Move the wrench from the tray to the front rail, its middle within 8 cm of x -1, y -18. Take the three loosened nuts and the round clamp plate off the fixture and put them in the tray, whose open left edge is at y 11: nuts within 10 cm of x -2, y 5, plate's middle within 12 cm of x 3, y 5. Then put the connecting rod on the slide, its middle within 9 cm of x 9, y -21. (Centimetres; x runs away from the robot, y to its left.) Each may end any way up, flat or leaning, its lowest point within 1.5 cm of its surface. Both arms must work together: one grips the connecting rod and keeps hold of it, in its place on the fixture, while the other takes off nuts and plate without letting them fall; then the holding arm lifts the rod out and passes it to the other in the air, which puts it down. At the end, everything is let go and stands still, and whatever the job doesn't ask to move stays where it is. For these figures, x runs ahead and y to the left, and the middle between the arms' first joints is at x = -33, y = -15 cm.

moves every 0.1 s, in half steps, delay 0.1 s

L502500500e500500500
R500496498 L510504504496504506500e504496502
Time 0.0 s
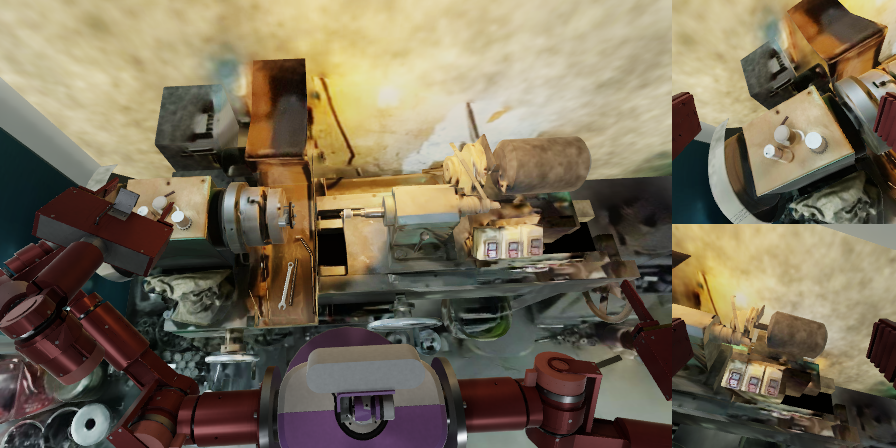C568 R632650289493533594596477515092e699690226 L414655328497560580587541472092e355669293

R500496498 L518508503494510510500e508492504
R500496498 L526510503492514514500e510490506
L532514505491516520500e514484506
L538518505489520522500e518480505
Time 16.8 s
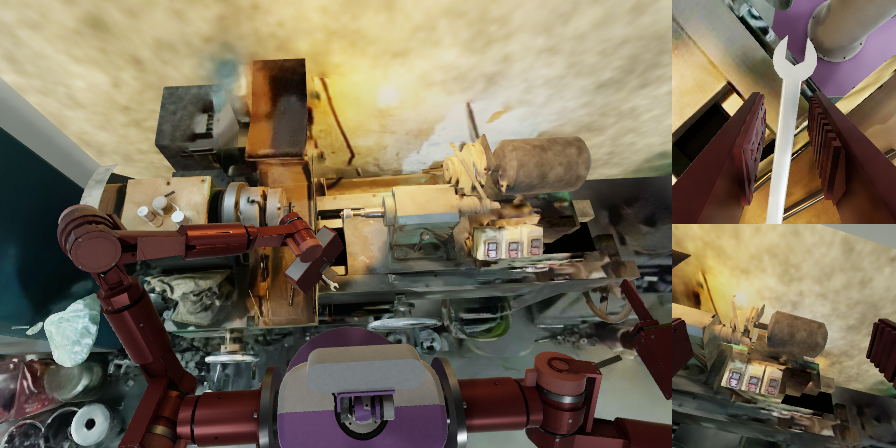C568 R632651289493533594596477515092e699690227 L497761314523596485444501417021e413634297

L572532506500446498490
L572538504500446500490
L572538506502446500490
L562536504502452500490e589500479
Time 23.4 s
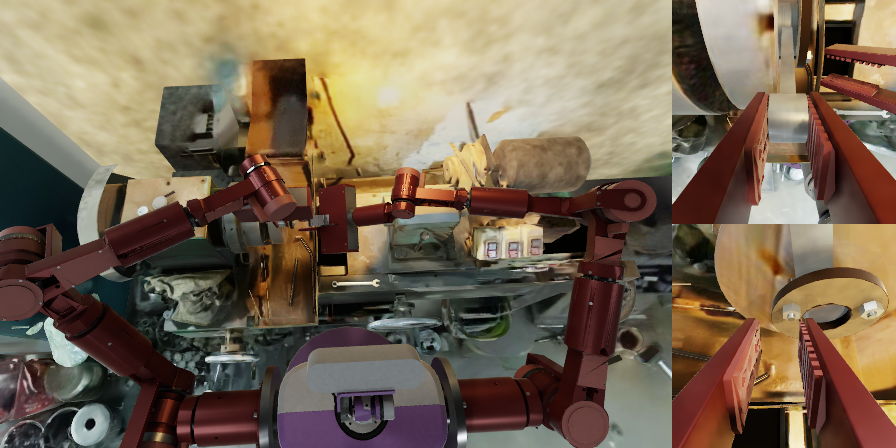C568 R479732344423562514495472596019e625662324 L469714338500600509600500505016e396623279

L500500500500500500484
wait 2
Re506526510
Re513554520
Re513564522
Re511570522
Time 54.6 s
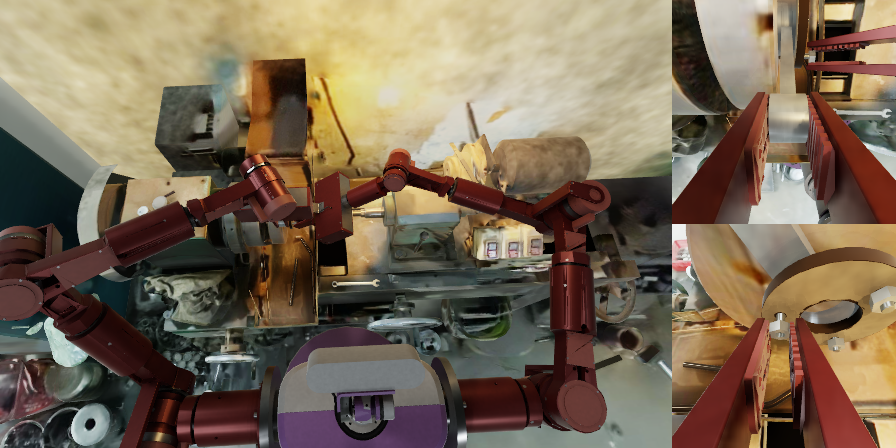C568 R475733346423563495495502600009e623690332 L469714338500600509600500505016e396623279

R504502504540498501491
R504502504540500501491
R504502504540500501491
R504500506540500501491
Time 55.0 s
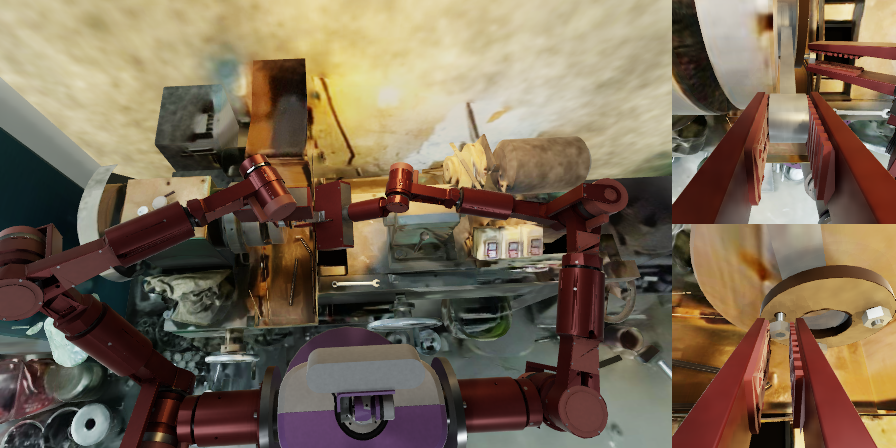C568 R475733346421561513496474596009e626681330 L469714338500600509600500505016e396623279

R504500506540498499491
R504500506540498499491
R504500508542500501491
R504502508542500501491
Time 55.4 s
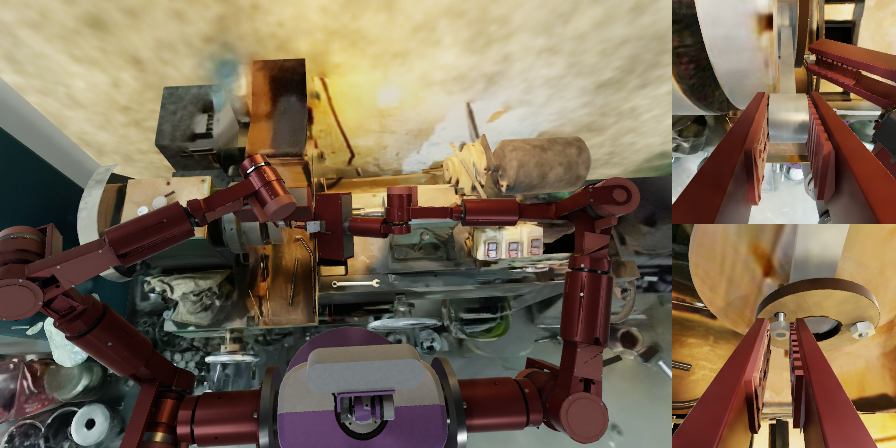C568 R476733346420553529496448585009e625673328 L469714338500600509600500505016e396623279

R504502506540500499491
R504502506522500499491
R504504504
R504502504
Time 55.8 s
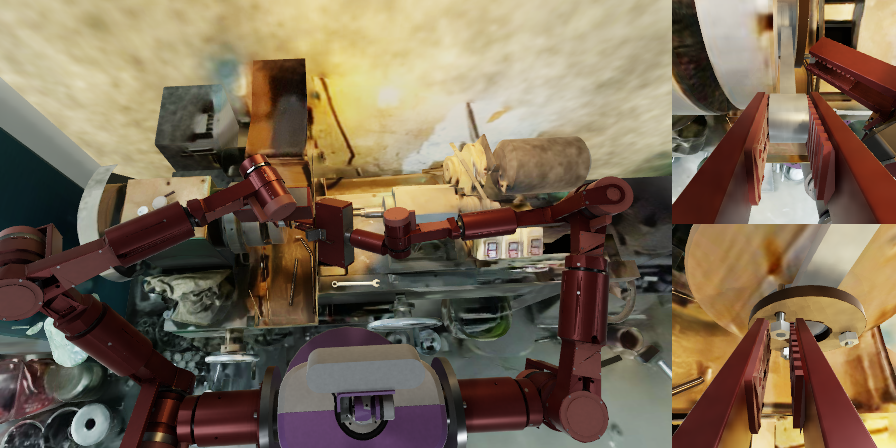C568 R476733346420545539496430572009e624675329 L469714338500600509600500505016e396623279

R504502506
R504502506
R504502506
R504502504
R504502504
R504502504484502497491
R502500502468502497491
R504500500462502497491
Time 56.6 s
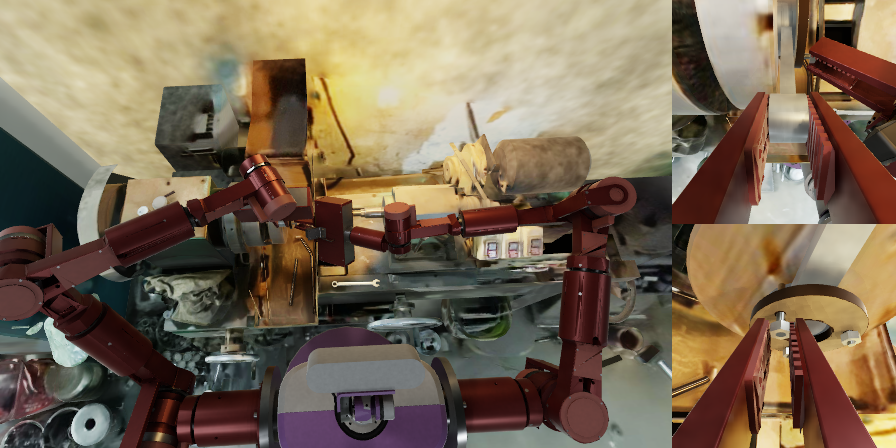C568 R476733346420549536495436577009e625673328 L469714338500600509600500505016e396623279

R504502500460502497491
R504504500458502497491
R506506498458502497492
R504506498458502497492
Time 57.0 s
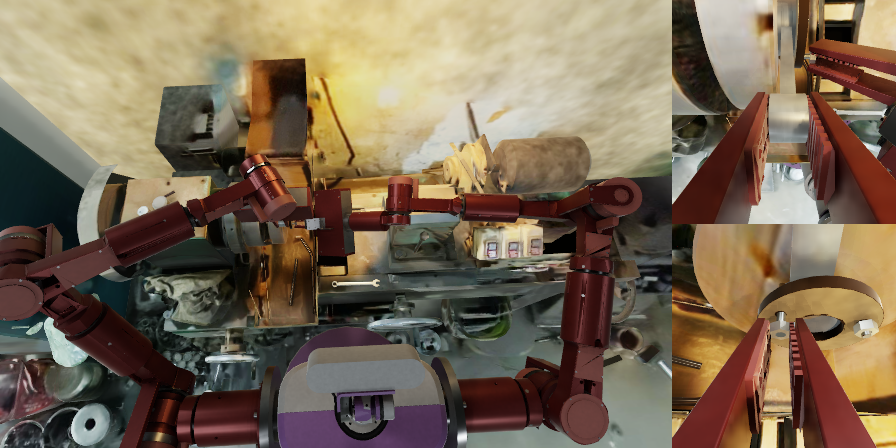C568 R476733346421558520493460591009e625672328 L469714338500600509600500505016e396623279

R504506500460502497492
R506506498460502497492
R504506496460502497492
R504506496460502497492
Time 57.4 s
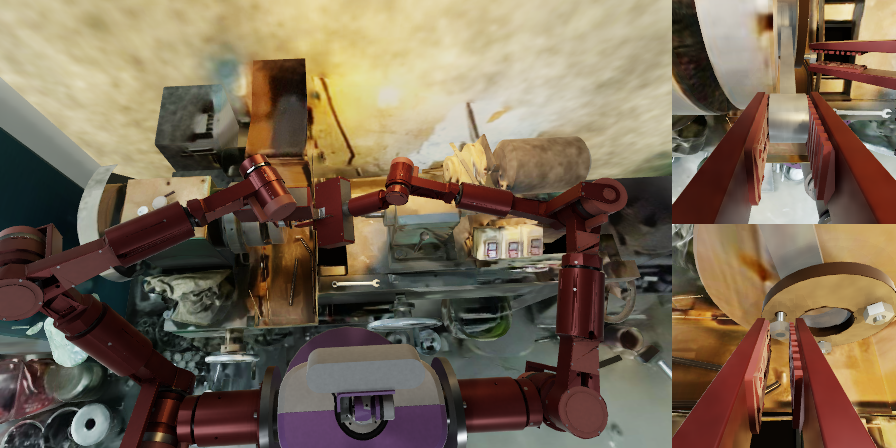C568 R476733346422563502494489599009e625682331 L469714338500600509600500505016e396623279

R500500500500500500492
R500500500500500500492
R502500498490500498492
R490502498
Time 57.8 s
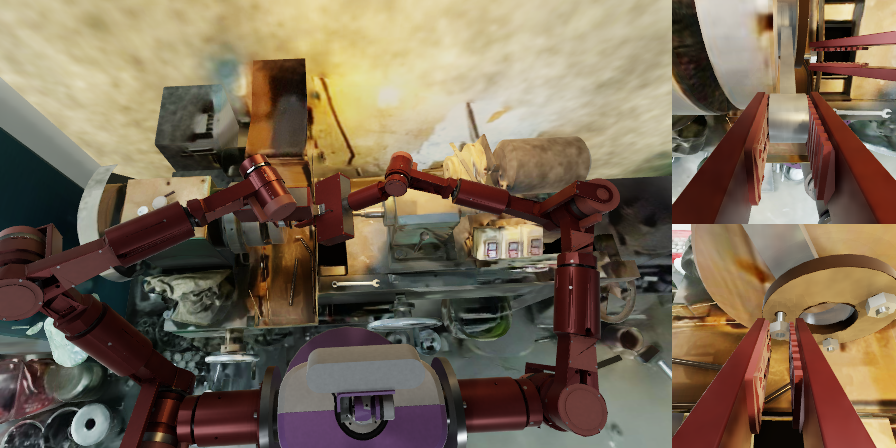C568 R476733346423563496494499600009e624686331 L469714338500600509600500505016e396623279

R490502500
R502494496
R514490496
R506486504
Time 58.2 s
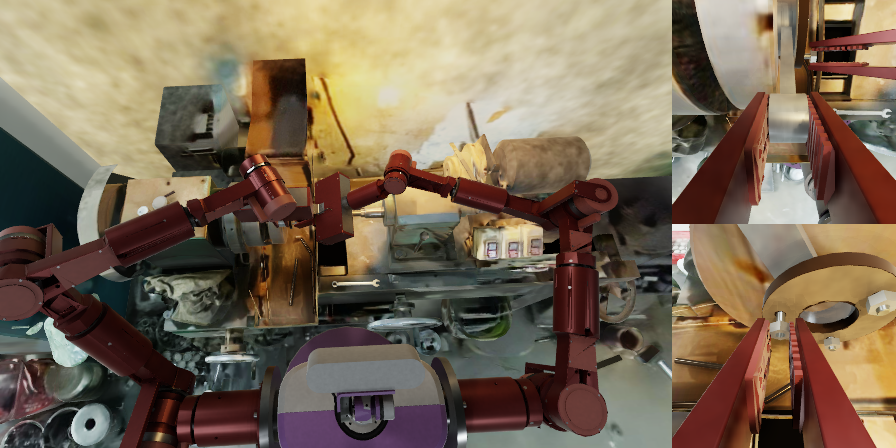C568 R476733346423564496495500600009e623686332 L469714338500600509600500505016e396623279

R490492508
R491476516
R494488506e492494500
R498494502
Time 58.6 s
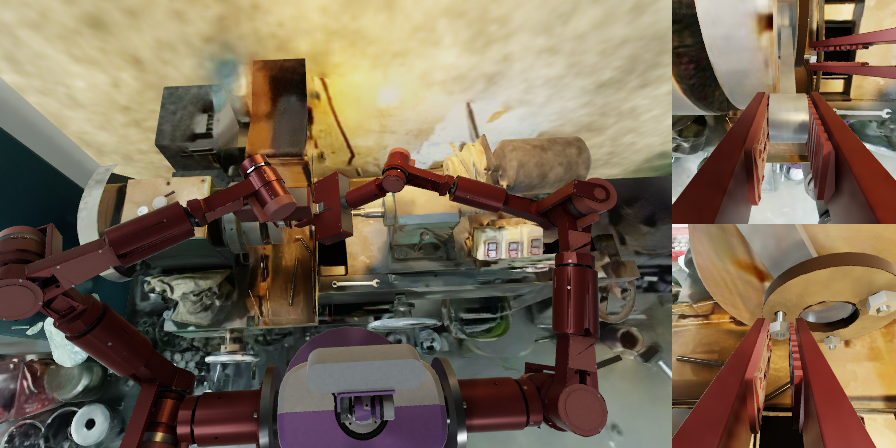C568 R476733346425566495494501600009e623685332 L469714338500600509600500505016e396623279

R498494502
R498496502
R498496502
R498496502
R498494502
R498494502
R498496502
R498496502
R498496504
R498496504
R510486502502500502514
R522478501502500502507
R528480499
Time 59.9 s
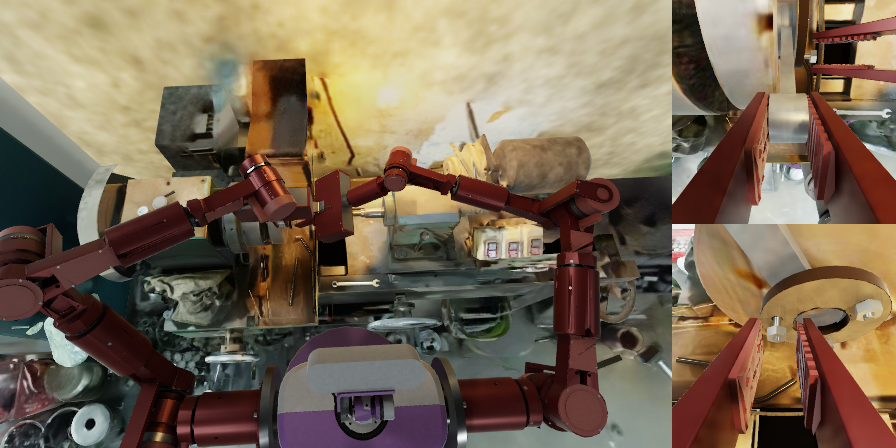C568 R477730347424564496495500600017e624684331 L469714338500600509600500505016e396623279

R530492495
R512502498
R494508500
R488510498
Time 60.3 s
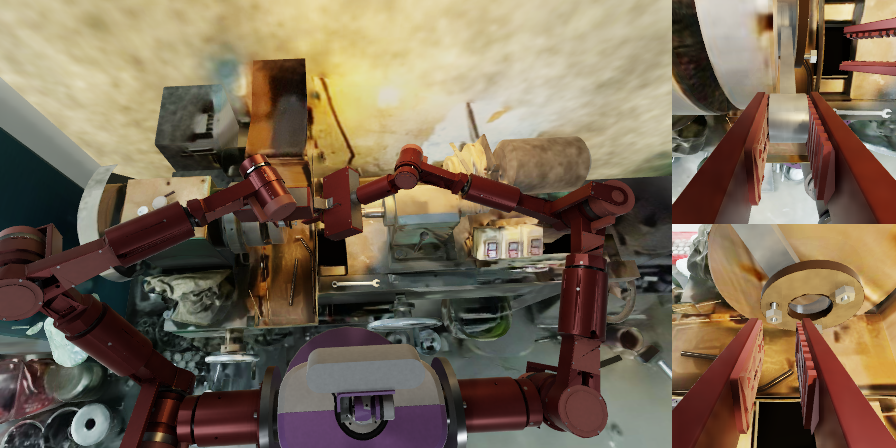C568 R481728347423564497496500600016e628683330 L469714338500600509600500505016e396623279

R488510498
R492504500
R498500500
hold
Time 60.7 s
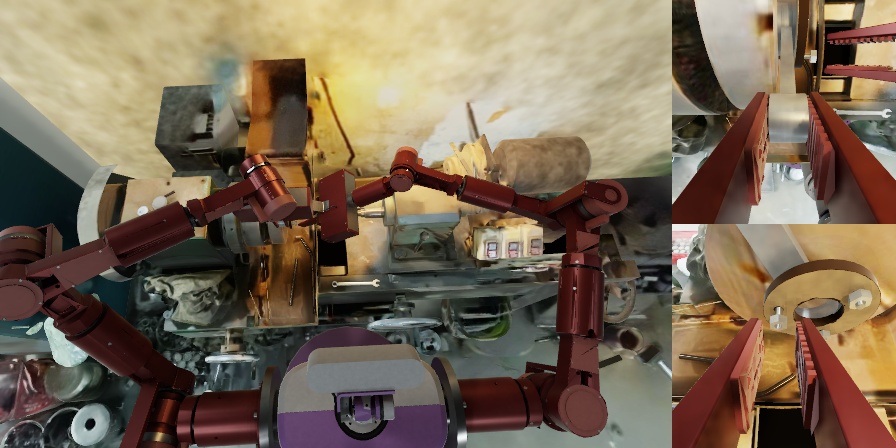C568 R479730346423564496495500600016e626684331 L469714338500600509600500505016e396623279

hold
R492510496
R486518494
R484518497
R484514499
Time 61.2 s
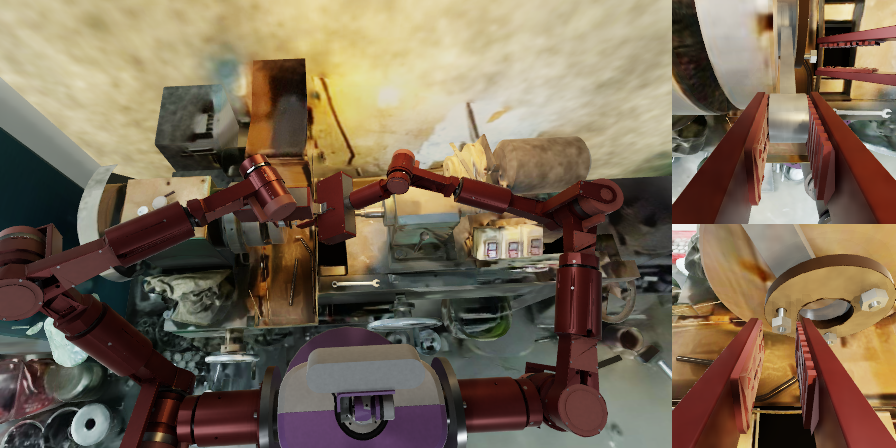C568 R477732346423564496495500600016e625685331 L469714338500600509600500505016e396623279

R492506498
hold
hold
hold
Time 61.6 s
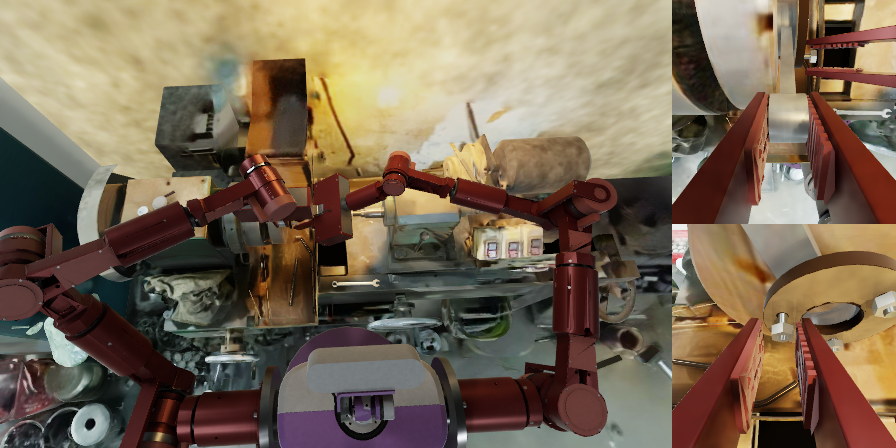C568 R475733345423564496495500600016e623685332 L469714338500600509600500505016e396623279

R498504502
R496506502
R496504500
R496502500
R498500500500498500484
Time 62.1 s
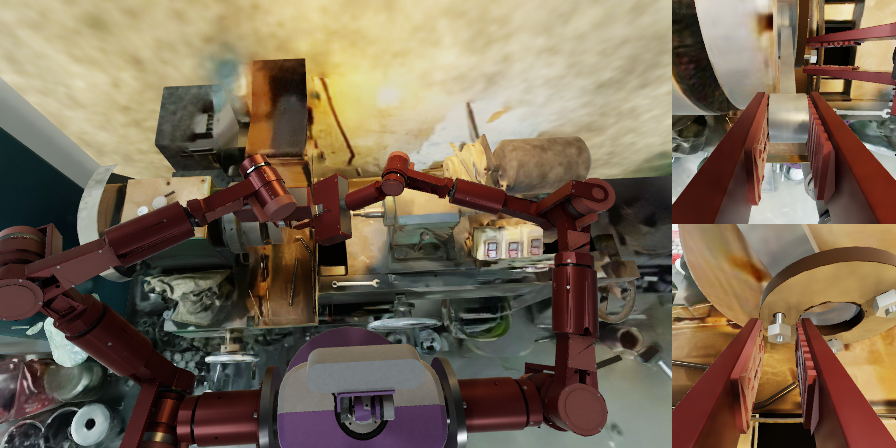C568 R475734346423564496495500600016e623686332 L469714338500600509600500505016e396623279

R500500500500498500484
R500500500500500500491
R500500500500500500491
R500500500500500500491
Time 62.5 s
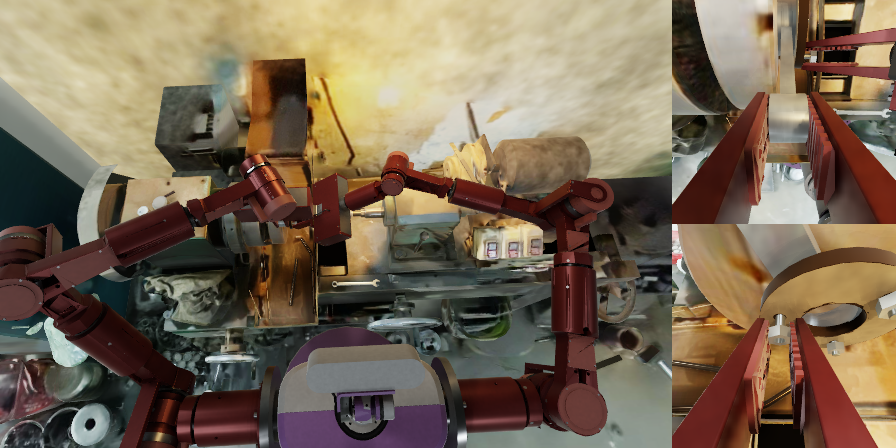C568 R474734346423564496495500600009e622687332 L469714338500600509600500505016e396623279

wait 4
Re498530504
Re496558508
Re494568506
Re490574506
R502502504e488578504
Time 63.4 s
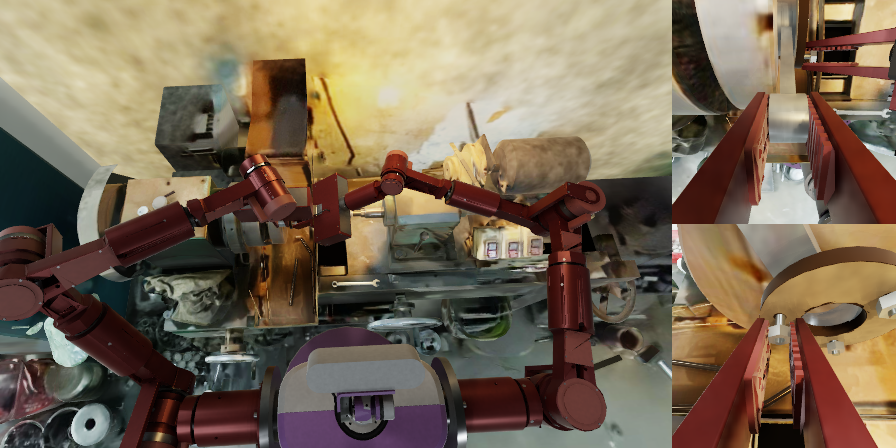C568 R475734346424564496495501600009e622695333 L469714338500600509600500505016e396623279

R500500506
R502500506
R502500508
R502500508
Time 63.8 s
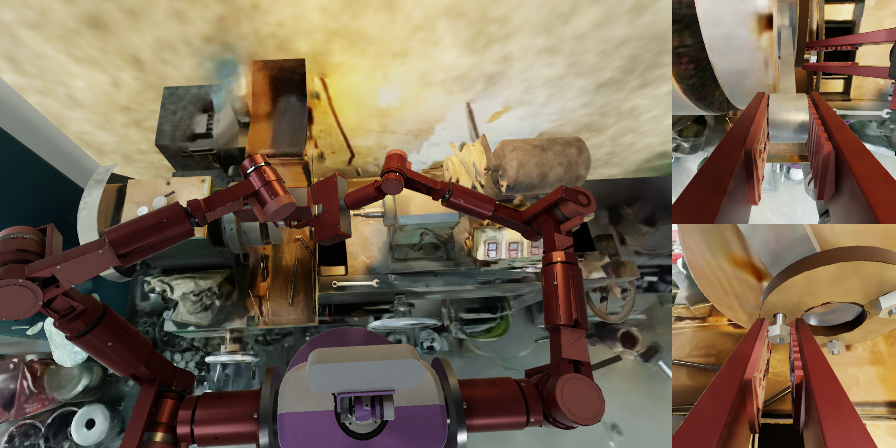C568 R475734346424564495494501600009e621702333 L469714338500600509600500505016e396623279

R502500508
R502500506
R502500506
R502500508
R504500510506502500491
R506500512512502500491
R506498512512502500491
R506500510512502502491
R506500512512502502491
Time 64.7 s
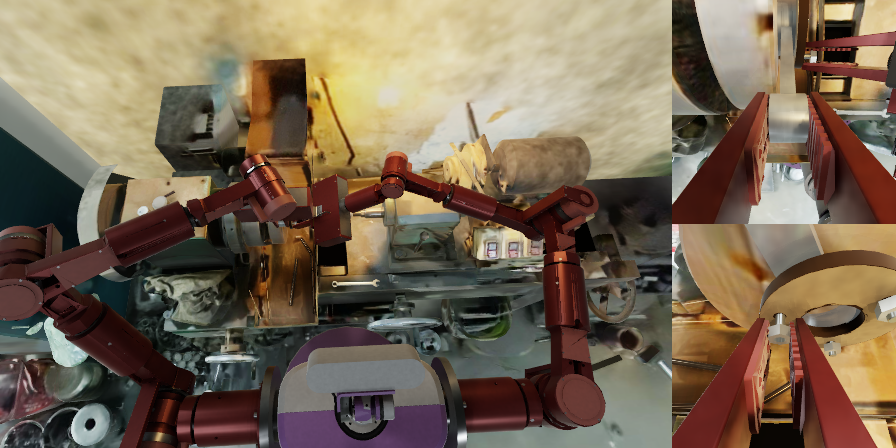C568 R475734346423564499494494600009e622701333 L469714338500600509600500505016e396623279

R506498514512502500491
R506498512514502500491
R508500512518502501491
R508498514520502501491
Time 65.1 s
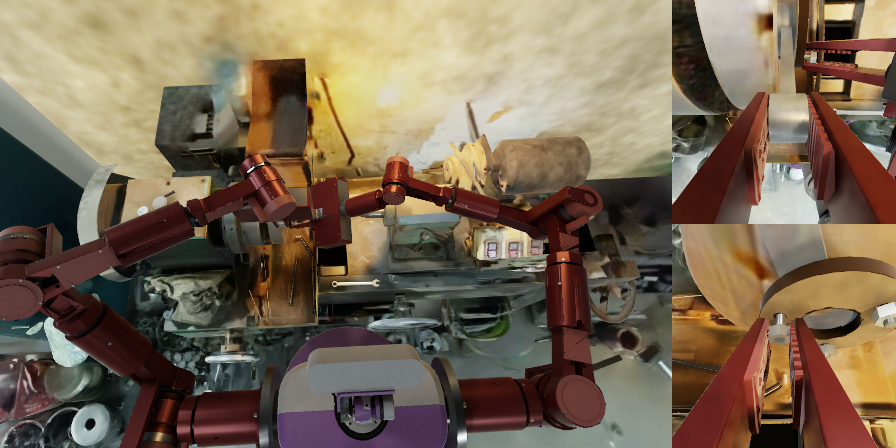C568 R475734346423563505494484599009e623699333 L469714338500600509600500505016e396623279

R506498514518504499491
R506498514524504501491
R507498516532504501491
R500500500500500500491
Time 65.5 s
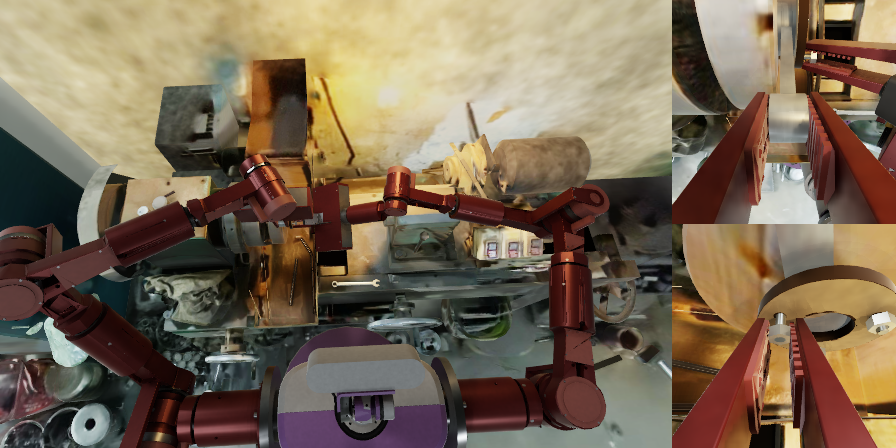C568 R475734346422560515494468595009e625697333 L469714338500600509600500505016e396623279

R500500500500500500491
R494500510508504500491
R485496517
R492494514
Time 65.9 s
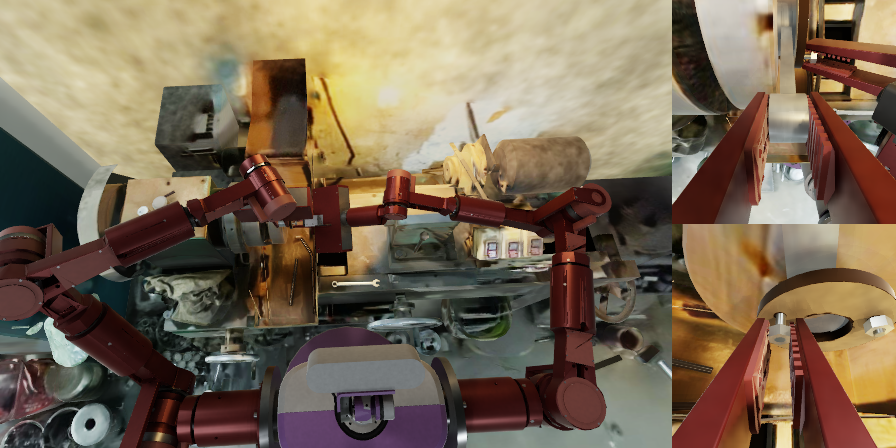C568 R475734346422561517494466594009e625696332 L469714338500600509600500505016e396623279

R504492508
R514488506
R510496498
R516486509
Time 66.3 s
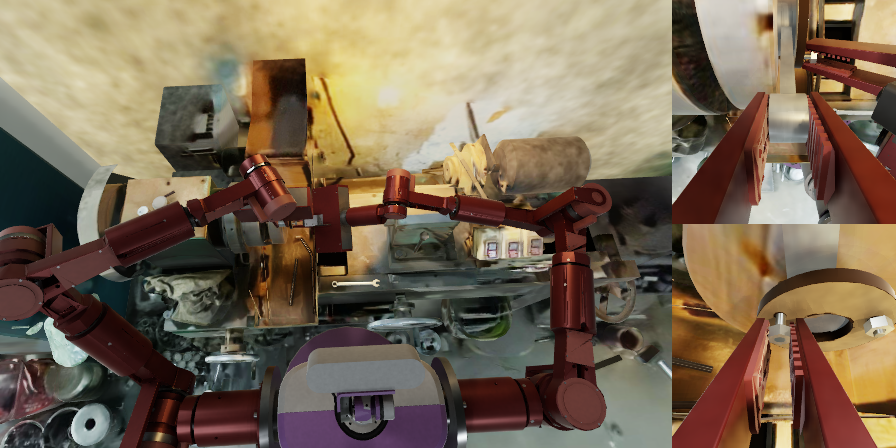C568 R475734346422560516493466594009e625694332 L469714338500600509600500505016e396623279

R506484508504504502491
R506478500
R506490494506504500491
R516484495504506498491
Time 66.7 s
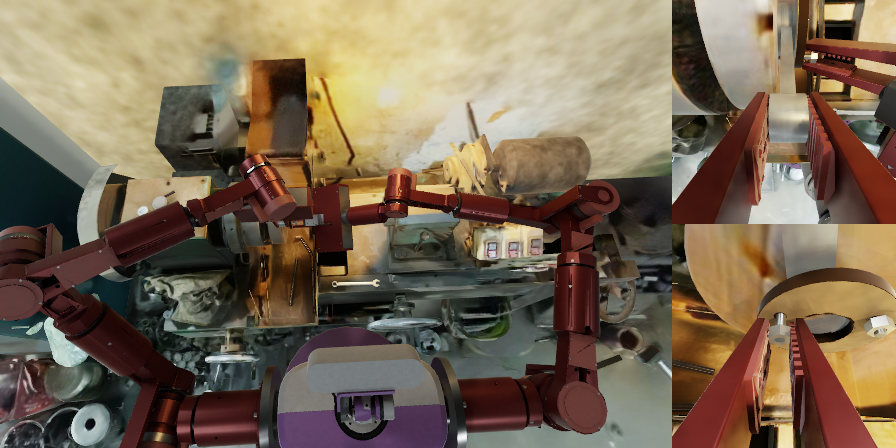C568 R475734346421559514493467594009e626688331 L469714338500600509600500505016e396623279

R520476495506506498491
R520476497510508494491e508574508
R520476495514510490491e504584510
R524476491514510488491e506608514
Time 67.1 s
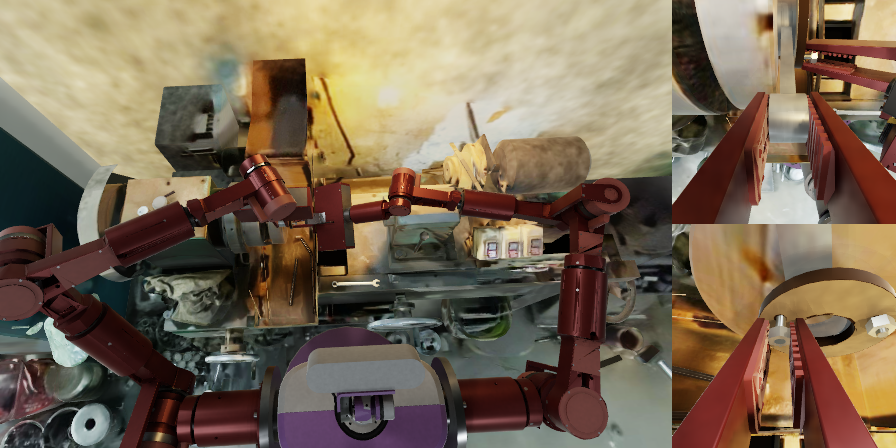C568 R474734346417555510493471596009e627679329 L469714338500600509600500505016e396623279

R518482487519508481491e475386465
R516468487519508477491e481416471
R524480485521508469491e483428475
R517482483521506467491e479440479
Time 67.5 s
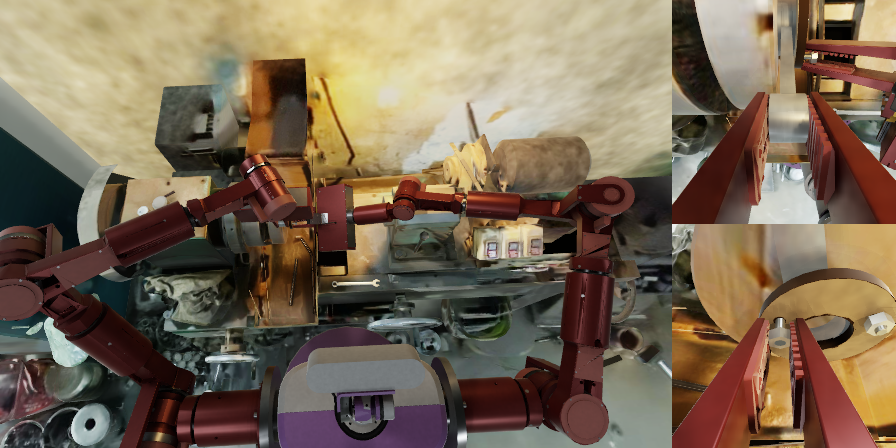C568 R474734346413548510496473596009e626669327 L469714338500600509600500505016e396623279

R517482479521504463491e481452483
R515482477521502459491e486468488
R515482475518498455491e492482492
R515482473516496453491e498496498
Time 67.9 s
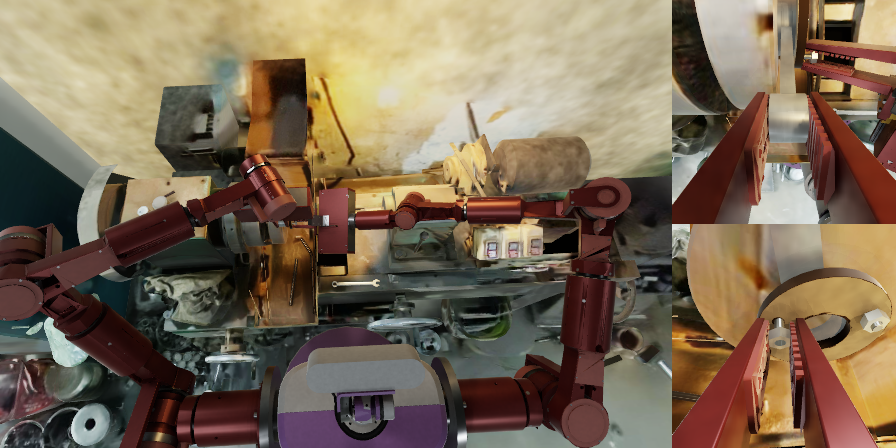C568 R474734346411543515502471596010e623662325 L469714338500600509600500505016e396623279

R513480472514492451491
R513480470508488452491e518526507
R513482472504486452491e522536511
R509472474505486458491e535556519
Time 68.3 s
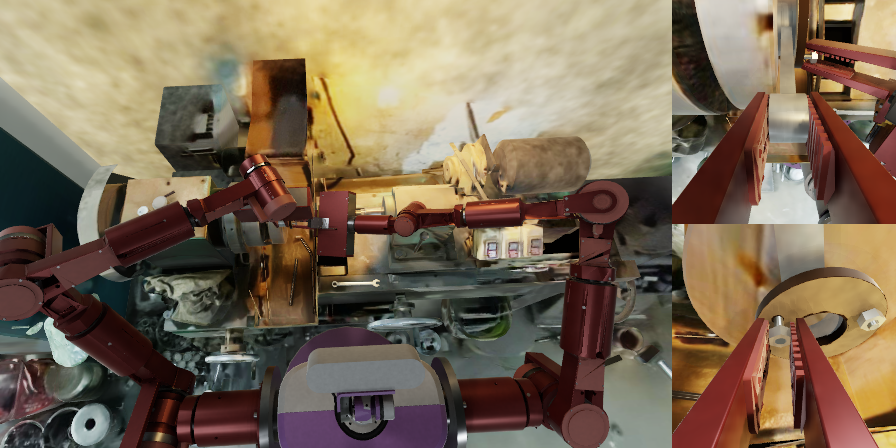C568 R474734346413544522506465594010e619655322 L469714338500600509600500505016e396623279

R509480468496480456491e547568524
R505472468497478460491e458404433
R507478468481480461491e468412437
R511490462479484467491e478434451
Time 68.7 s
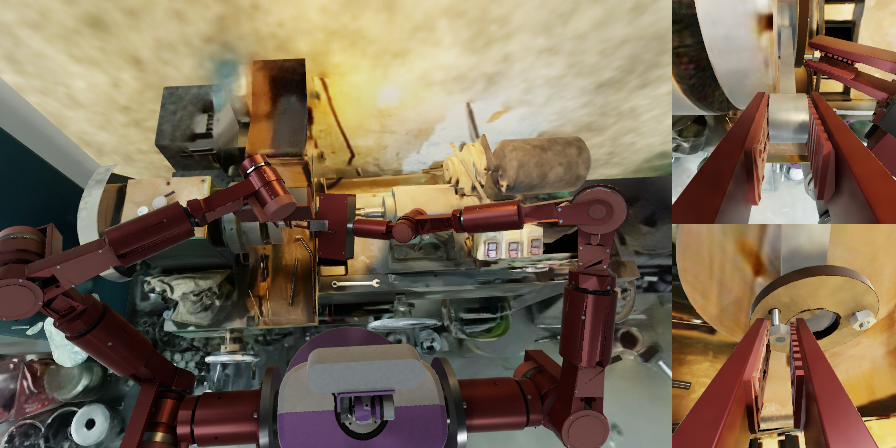C568 R477735348417550526503459591010e614646317 L469714338500600509600500505016e396623279

R497480472493486484491e489470474
R489502468496490498491
R485506469494494500491
R483506467492494500491
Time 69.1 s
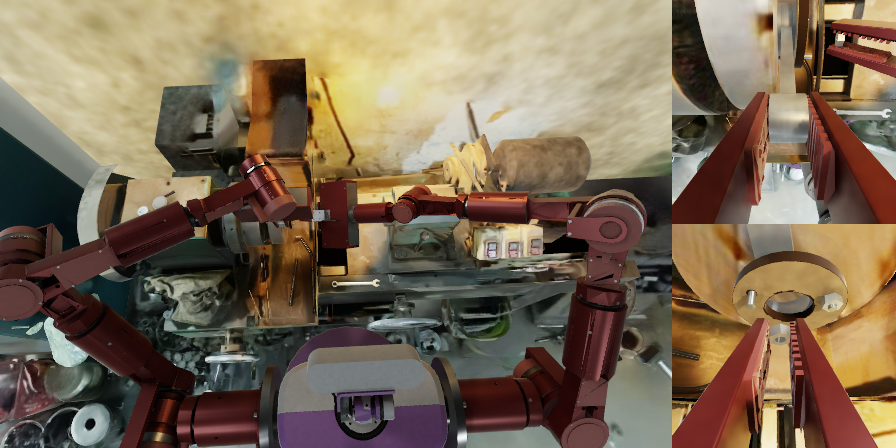C568 R479731350423560522496461592009e612638311 L469714338500600509600500505016e396623279

R485506467492494502491
R485506469492496502491
R491504478
R494502486
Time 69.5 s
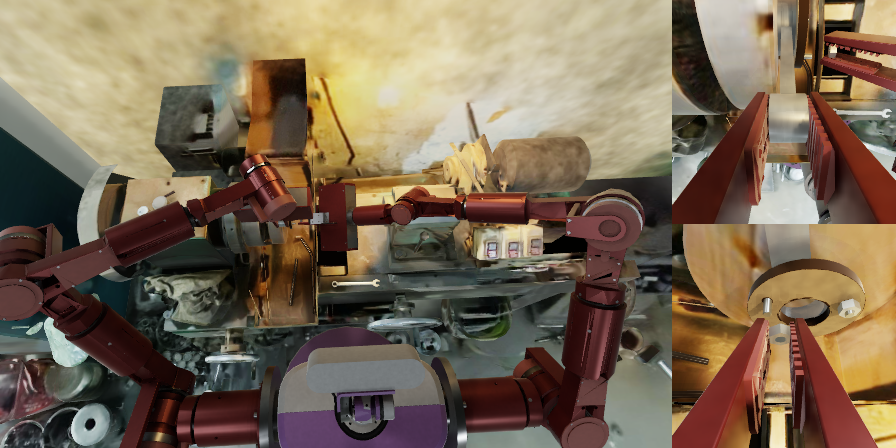C568 R478732348422560520496464593009e612639311 L469714338500600509600500505016e396623279

R496502492
R498502496
hold
hold
hold
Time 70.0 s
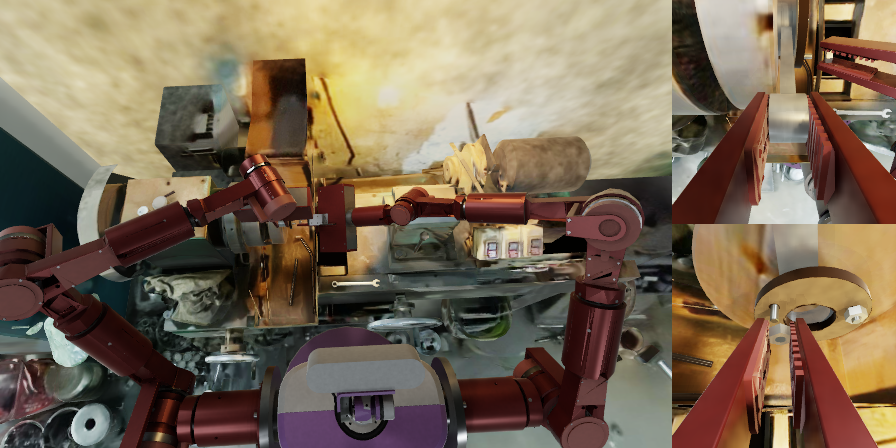C568 R478732347422560519496465593009e612638311 L469714338500600509600500505016e396623279

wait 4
R503506482496500496491
R509510466492502490491
R511514458490504488491
R508514456490504488491
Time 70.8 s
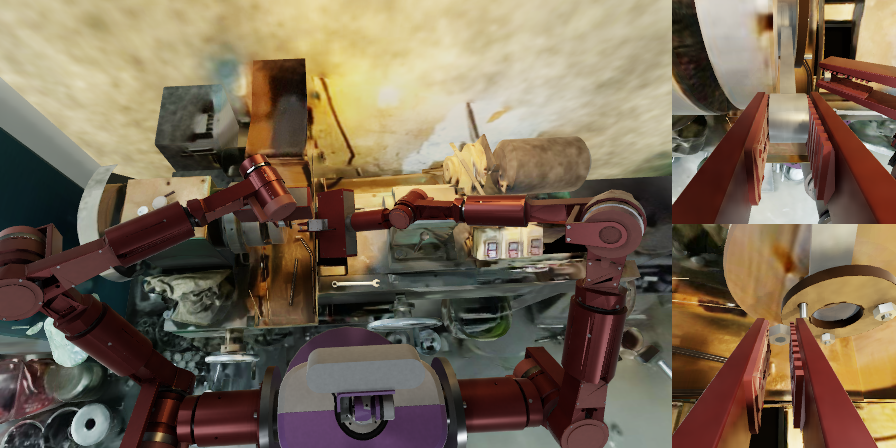C568 R479733341425564517495470595009e610636309 L469714338500600509600500505016e396623279

R509512460490502490491
R507510468492502492491e494490488
R503506484496502496491
R500500496
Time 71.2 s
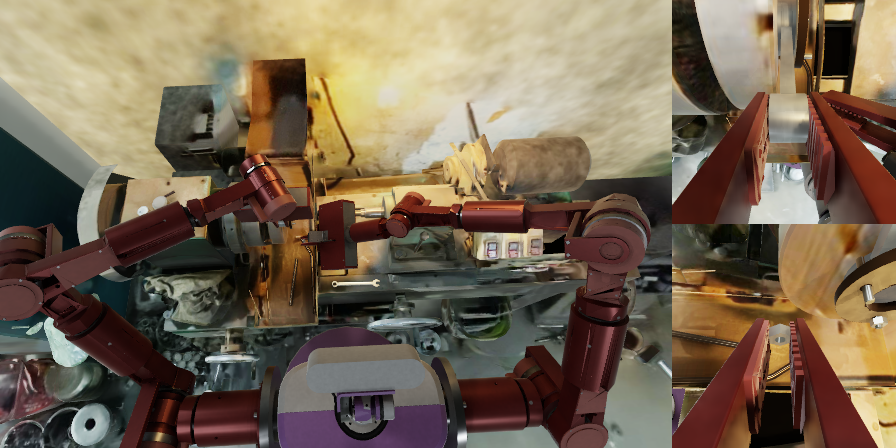C568 R480736334430570514496477597009e607631304 L469714338500600509600500505016e396623279

hold
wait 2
Re515516518
Re531534535
Re535544541
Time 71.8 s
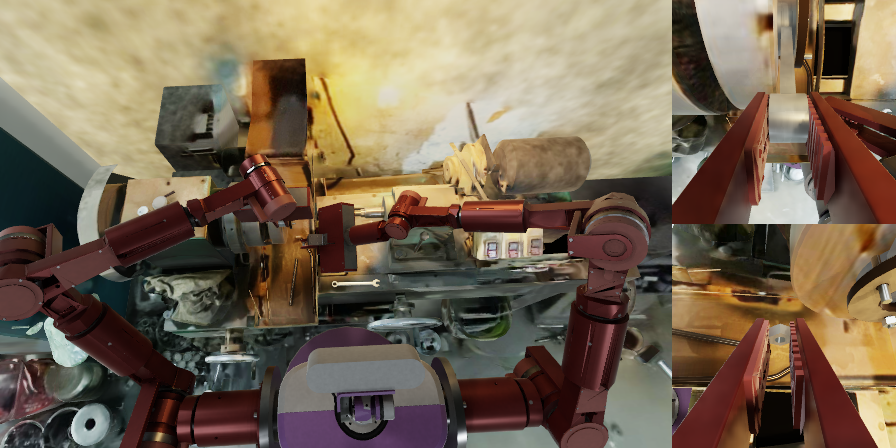C568 R480737332430570513496478597009e608633306 L469714338500600509600500505016e396623279

Re537550541
R496494502e538558545
R496490504e540566547
R500492508e542572549
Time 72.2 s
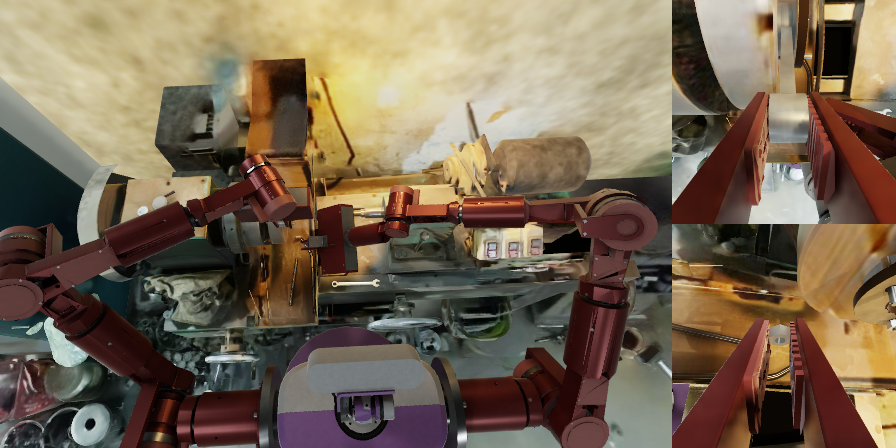C568 R480737331430571513493476597009e614641313 L469714338500600509600500505016e396623279

R500494512e540578549
R501494516e538584549
R503494516e534588547
R503494516e530588543
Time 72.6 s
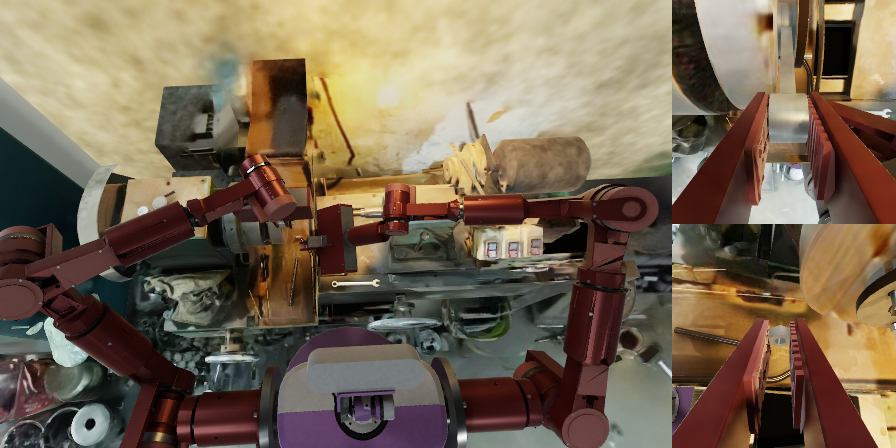C568 R480737331430571511493477597009e619652320 L469714338500600509600500505016e396623279

R503496516e525590539
R503496516e523594537
R503496516e519596535
R502496514e515598531
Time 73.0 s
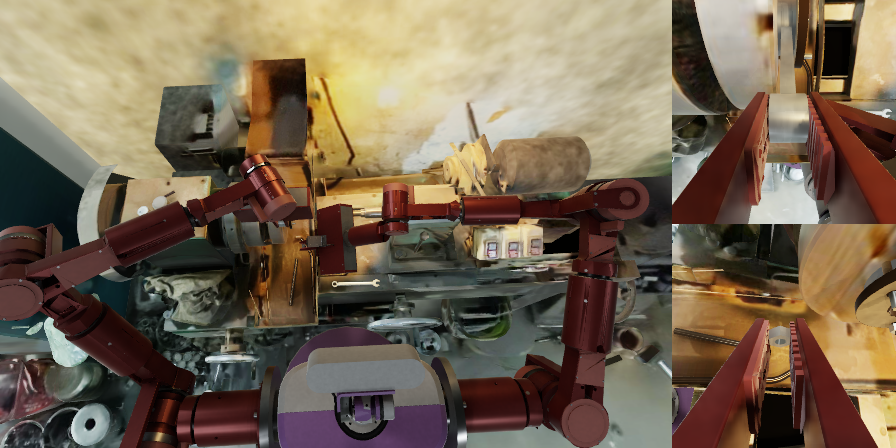C568 R480737331430570512494477597009e622665326 L469714338500600509600500505016e396623279

R502496514e511600530
R504496512e507600526
R504496512e503600522
R504498512e499594518
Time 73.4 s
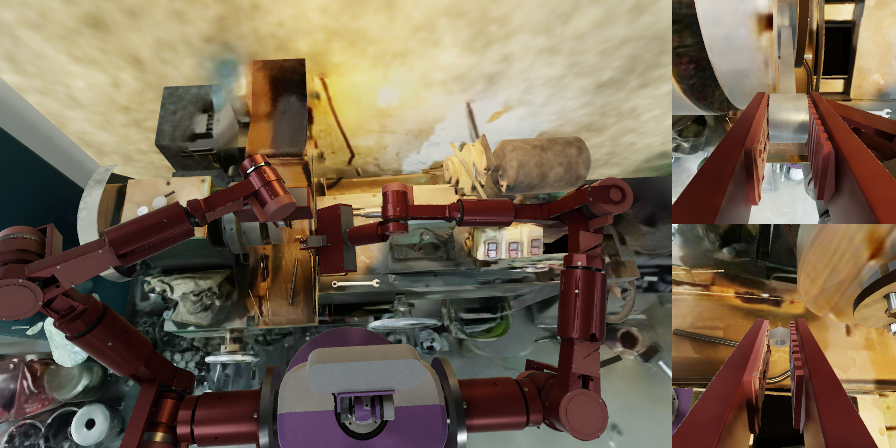C568 R480737331430570512494477597009e624679330 L469714338500600509600500505016e396623279

R504498512
R504498508
R502498508
R502500504
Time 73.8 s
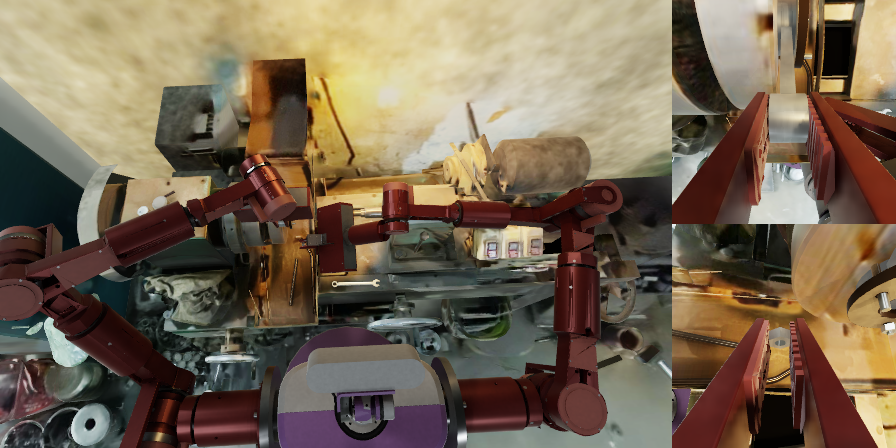C568 R480736332430570513495477597009e624687332 L469714338500600509600500505016e396623279

hold
hold
hold
hold
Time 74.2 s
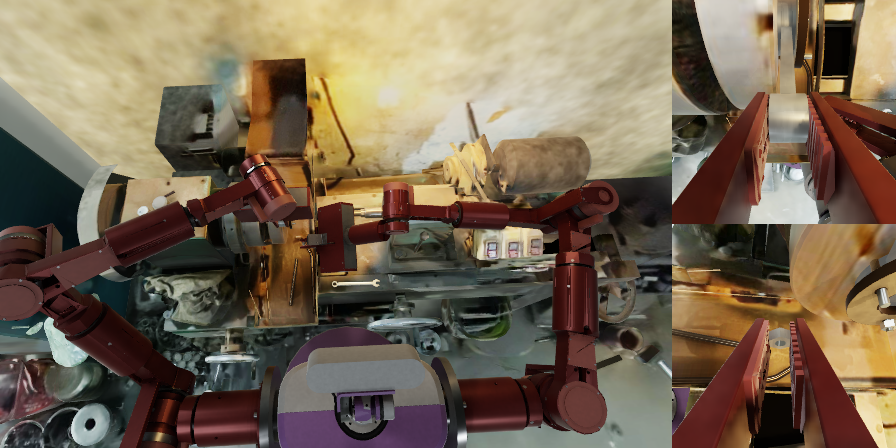C568 R480736332430570513495477597010e624689332 L469714338500600509600500505016e396623279

hold
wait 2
R498516492496500494491
R493532482490500490491
R481556469484502487491
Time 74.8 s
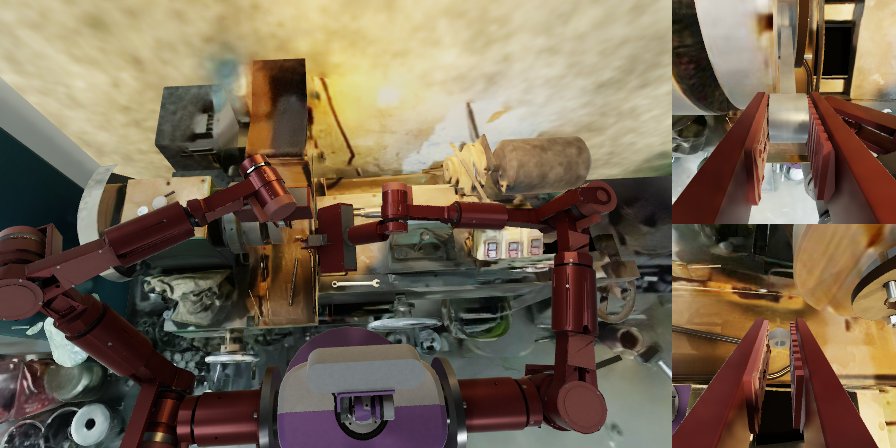C568 R480738332432572512495479598010e622690332 L469714338500600509600500505016e396623279

R473574461479502485491
R455584458480500487491
R443592460482500489491
R445590466486500490491
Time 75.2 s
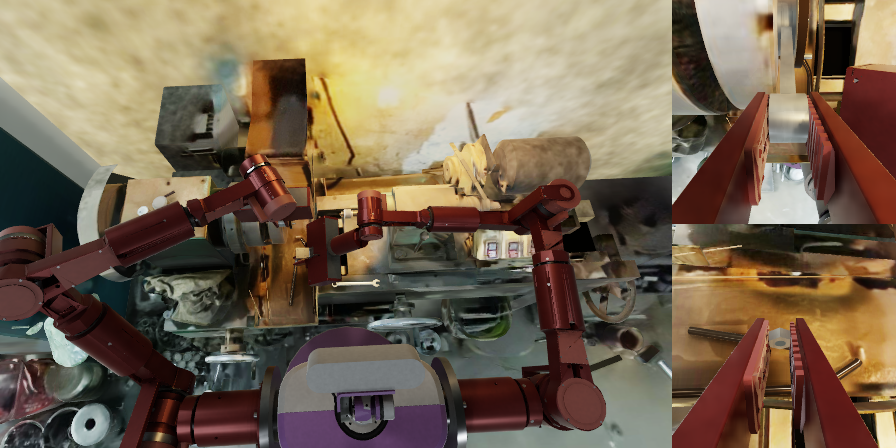C568 R473755324440580502494494600010e610696334 L469714338500600509600500505016e396623279

R453584472490500492491
R465570481494500496491
R480558491
R486544496
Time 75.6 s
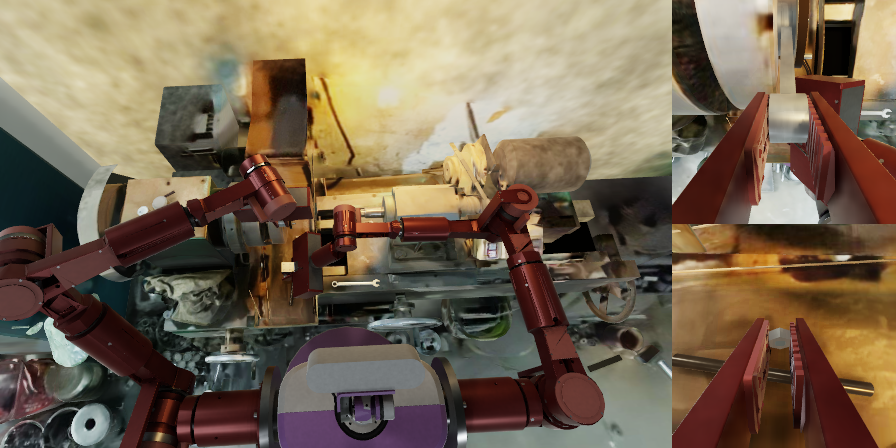C568 R464771319443582496494501600010e598705334 L469714338500600509600500505016e396623279

R490532498
R496516498500500500514
R500504498500500500508
hold
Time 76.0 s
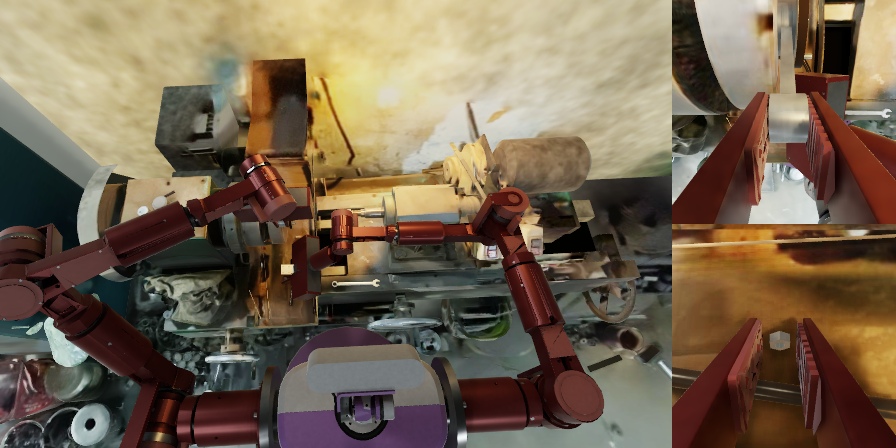C568 R463777319444582496495501600018e596709333 L469714338500600509600500505016e396623279

hold
hold
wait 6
R504480502
R510460502
